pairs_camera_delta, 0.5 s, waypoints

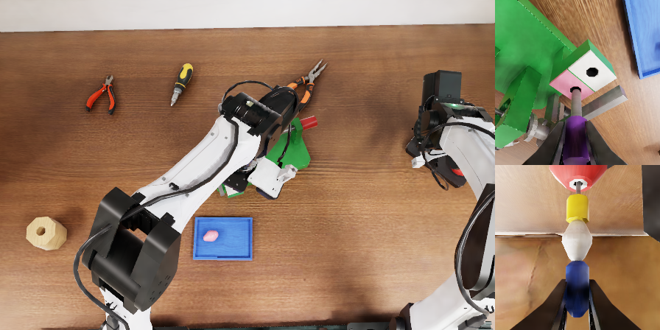R 470 -37 815, 82 13 56, -8 -94 34, 15. L -36 13 813, -24 26 94, -41 85 -34, 14. Camera 883, -1 -36 -93

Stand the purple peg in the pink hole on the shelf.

R: position x=+0 y=+4 z=+11 rotation rx=-0.2 ry=+0.1 rz=+0.2 grip=-15 | L: position x=+0 y=+4 z=+7 rotation rx=-1.0 ry=-0.9 rz=+0.4 grip=-14
